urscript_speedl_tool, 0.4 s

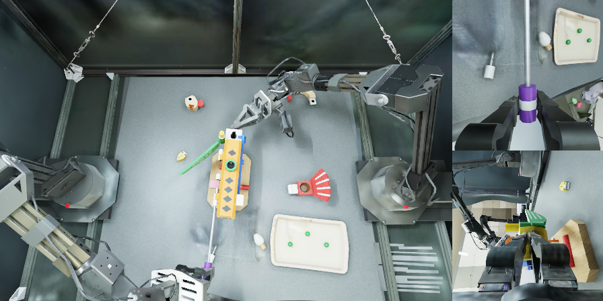R 21 704 311, -77 12 -63, 7 99 10, 0. L -49 693 -73, 57 81 11, 82 -56 -10, 16. Camera 828, 0 95 32, 100 0 0

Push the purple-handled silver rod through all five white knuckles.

speedl(in_tool([0.000, 0.000, 0.000, 0.00, 0.00, 0.00]), a=5) # right
rq_move(255) # right
speedl(in_tool([0.048, 0.000, 0.009, 0.00, 0.00, -0.01]), a=5) # left
rq_move(255) # left
